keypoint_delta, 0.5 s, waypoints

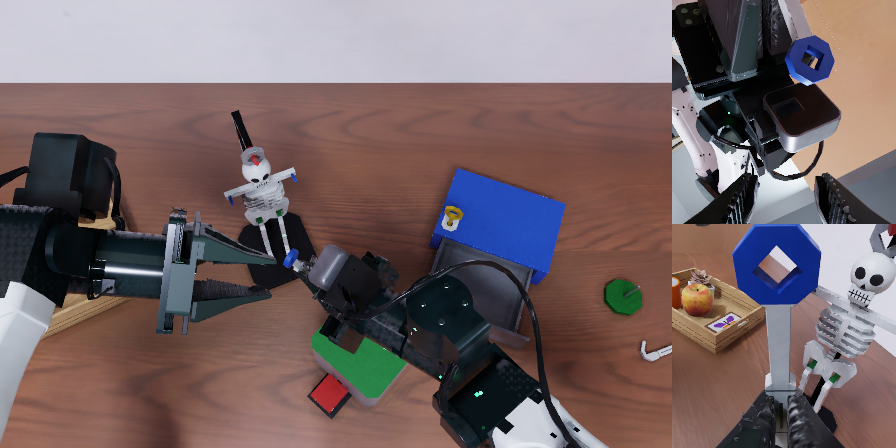R -40 567 220, -80 20 56, 52 -22 83, 8. L -75 464 176, 95 31 2, 16 -55 82, 23. Camera 803, -1 90 44, 100 1 0

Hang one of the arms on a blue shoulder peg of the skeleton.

R451505535602557575609569545 L500499500499502496501497504
